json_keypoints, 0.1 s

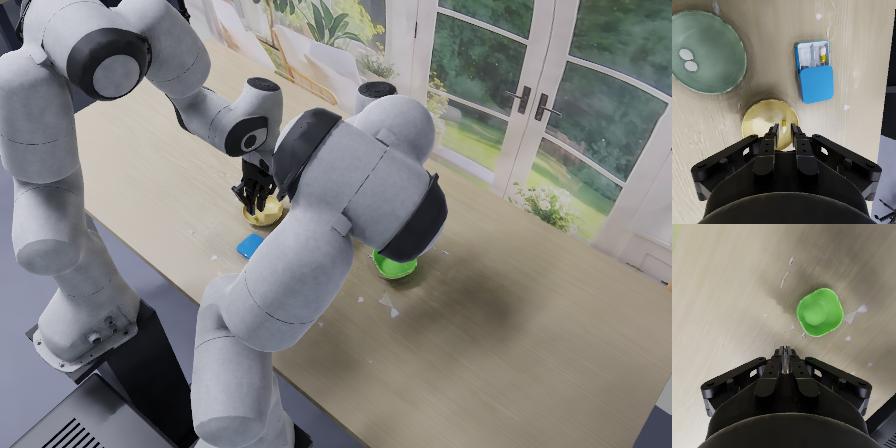R 518 -98 116, 2 -1 -100, -86 -51 -1, 5. L 399 156 47, -20 2 -98, -97 16 20, 20. Camera -221 -588 1122, 50 40 -77, 62 -78 0
{"right": {"points": [516.1, -97.4, 236.4, 528.5, -92.2, 116.5, 507.3, -104.8, 116.3]}, "left": {"points": [423.1, 153.7, 164.8, 380.0, 159.1, 51.2, 418.6, 152.8, 43.2]}}

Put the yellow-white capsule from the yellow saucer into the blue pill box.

{"right": {"points": [516.7, -143.0, 245.7, 526.0, -137.5, 125.8, 508.8, -147.8, 125.7]}, "left": {"points": [424.6, 153.4, 146.9, 382.1, 159.0, 33.1, 420.7, 154.3, 25.3]}}
